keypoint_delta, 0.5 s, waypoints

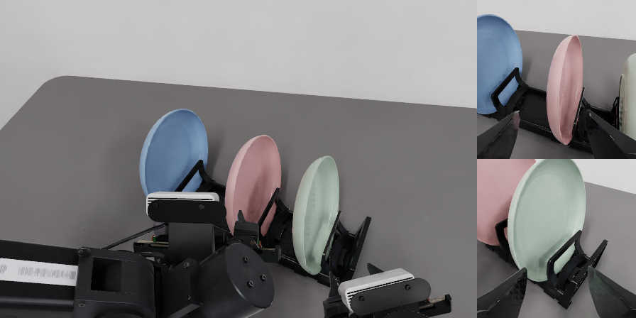R 155 482 252, -12 38 92, 98 -12 18, 51. L -28 427 310, 15 38 91, 99 -9 -12, 54. Camera 632, 0 71 70, 100 0 0

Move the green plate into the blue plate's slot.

R499499501502501500502501500 L499495499508497499500501501
